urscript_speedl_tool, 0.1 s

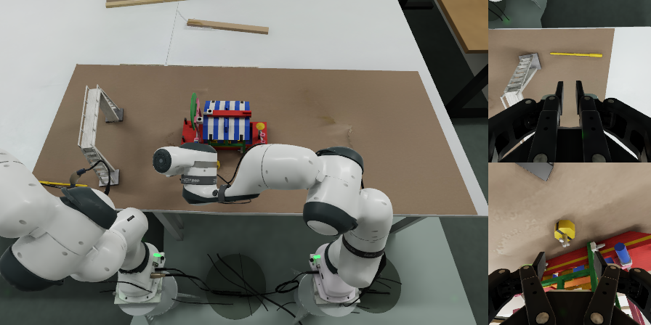R -129 1026 536, 26 85 45, -85 -2 52, 64. L -705 725 428, 0 100 1, -100 0 3, 17. Camera 1126, 2 89 46, 100 -2 0

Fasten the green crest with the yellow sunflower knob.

speedl(in_tool([0.010, -0.009, 0.047, 0.05, 0.02, 0.03]), a=5) # right
rq_move(68) # right
speedl(in_tool([0.000, 0.000, 0.000, 0.00, 0.00, 0.00]), a=5) # left
rq_move(205) # left
